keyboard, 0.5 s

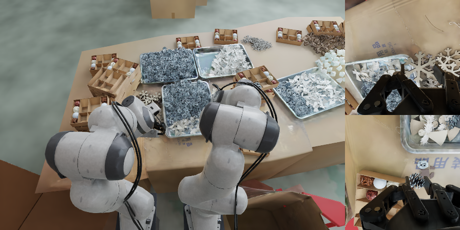R 324 1039 612, -1 100 -2, -9 2 100, 33. L -100 1019 546, 33 94 6, -93 31 19, 60. Camera 1142, -2 84 54, 100 2 0

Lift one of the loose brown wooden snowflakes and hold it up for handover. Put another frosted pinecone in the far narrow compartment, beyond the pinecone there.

R> d62 f2 s23 k7 e8 x33 L> d51 r9 w6 k3 l14 x40
